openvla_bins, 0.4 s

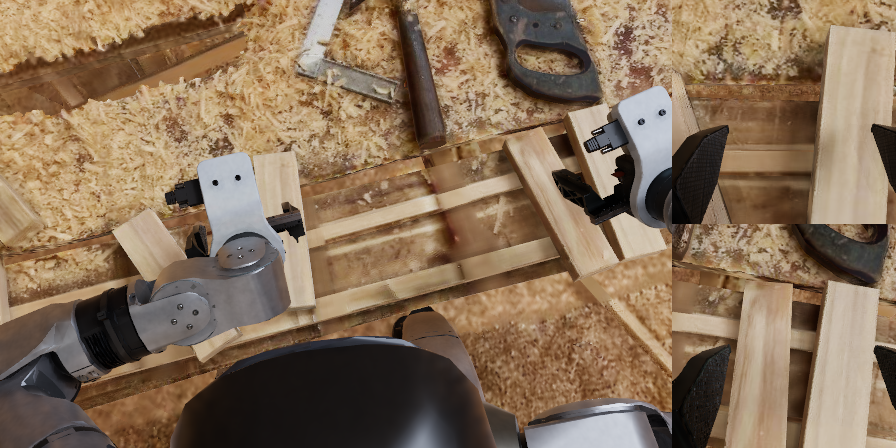R 263 -65 671, -24 -37 90, 91 -40 8, 81. L -95 -7 687, -15 -30 94, 97 -25 8, 81. Camera 738, 0 -17 -99

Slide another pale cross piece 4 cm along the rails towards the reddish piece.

145 104 107 145 117 120 254 100 142 124 129 120 100 255
